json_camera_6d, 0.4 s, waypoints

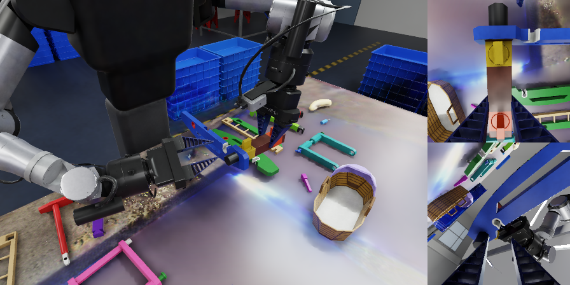R -5 20 618, 91 -24 32, -31 -93 19, 38. L 131 -3 649, -20 87 45, -57 -48 67, 32. Camera 550, 0 -80 -60
{"right": {"position": [-0.005, 0.020, 0.618], "rotation": [-0.256, 0.278, 0.926, -0.314, -0.930, 0.192], "gripper": 0.038}, "left": {"position": [0.131, -0.003, 0.649], "rotation": [-0.798, 0.129, -0.588, -0.570, -0.478, 0.669], "gripper": 0.032}}

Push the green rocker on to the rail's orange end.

{"right": {"position": [-0.005, 0.019, 0.618], "rotation": [-0.254, 0.281, 0.926, -0.317, -0.928, 0.195], "gripper": 0.039}, "left": {"position": [0.126, 0.034, 0.608], "rotation": [-0.512, 0.242, -0.825, -0.854, -0.244, 0.459], "gripper": 0.000}}
